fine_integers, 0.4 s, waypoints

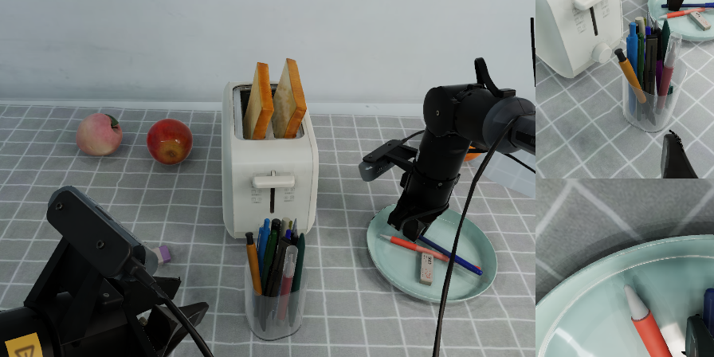R 465 -213 15, 0 -1 -100, 65 -76 1, 6. L 226 92 192, 62 -55 -56, -67 -74 -1, 28. Camera 16 29 525, 74 -3 -67, -1 -100 3
46486,-21295,1464,29340,10814,-41,607,22626,9189,19181,23484,-9150,12485,2787

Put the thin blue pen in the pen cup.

45474,-20785,7307,29207,10626,1738,240,22625,9197,19162,23489,-9155,12485,2796
